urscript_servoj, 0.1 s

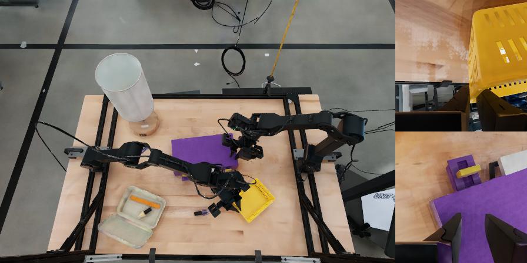R joints -16 89 50 -32 -25 -92, 23 -137 90, -32 39 -86, 22 92 33, 19. L joints -10 144 112 -13 24 -144, -192 -148 63, -52 -55 -65, 62 -77 16, 4. Camera -299 4 1055, 41 1 -91, 1 -100 -1
servoj([-0.2754, 1.5551, 0.8758, -0.5626, -0.4369, -1.6139]) # right
rq_move(194) # right
servoj([-0.1702, 2.5203, 1.9516, -0.2340, 0.4156, -2.5209]) # left
rq_move(241) # left

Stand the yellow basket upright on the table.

servoj([-0.1710, 2.5275, 1.9486, -0.2233, 0.4172, -2.5157]) # left
rq_move(255) # left
